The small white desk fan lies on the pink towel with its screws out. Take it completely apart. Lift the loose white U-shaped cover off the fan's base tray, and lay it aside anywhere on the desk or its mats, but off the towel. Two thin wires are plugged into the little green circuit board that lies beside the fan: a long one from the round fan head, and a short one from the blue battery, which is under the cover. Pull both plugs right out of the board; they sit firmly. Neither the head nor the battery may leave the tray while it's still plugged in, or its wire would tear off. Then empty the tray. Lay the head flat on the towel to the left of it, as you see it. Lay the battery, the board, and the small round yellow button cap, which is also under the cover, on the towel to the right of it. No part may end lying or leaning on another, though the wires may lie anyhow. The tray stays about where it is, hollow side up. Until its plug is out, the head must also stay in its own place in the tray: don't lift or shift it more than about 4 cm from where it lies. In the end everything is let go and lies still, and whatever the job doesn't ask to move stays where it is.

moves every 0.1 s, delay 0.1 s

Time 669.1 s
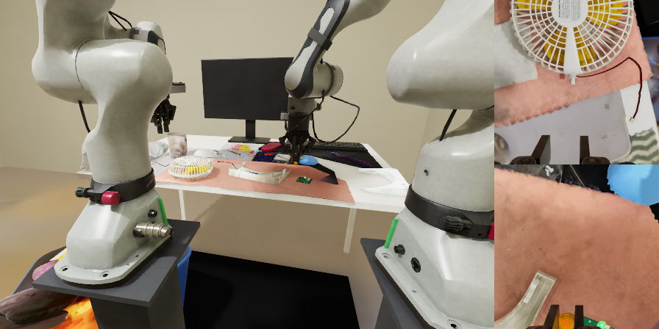C519 R548568458500600500600500493015e587423380 L421543474500600500451500413027e430413373

R525520516499514500490
R511528509499509500490
R502532505499505500490
R497530502
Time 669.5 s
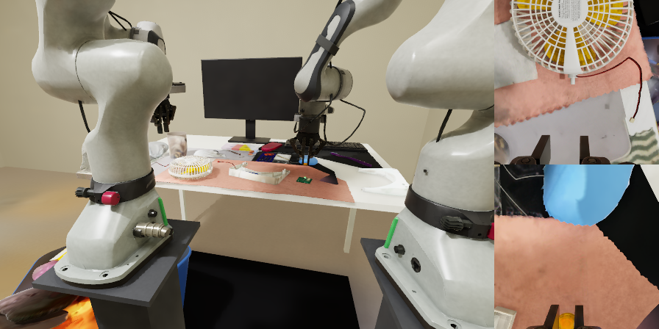C519 R557572462498600499598501479015e590425383 L421543474500600500451500413027e430413373

R496527502
R497518502
R498510503501500497490
R499504503501500497490
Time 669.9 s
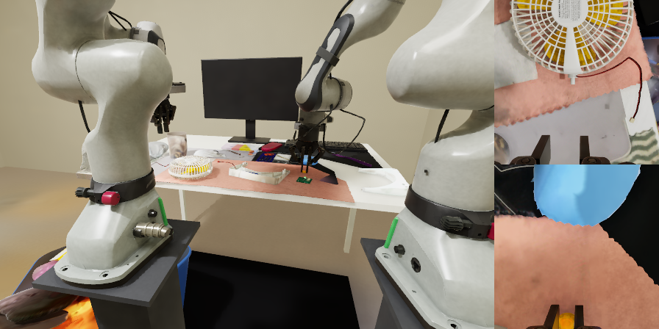C519 R556580462497600498597503478015e592428389 L421543474500600500451500413027e430413373

R500502502502500497490
R500502501501500497514
R501502500501500497508
R500502500501500497516
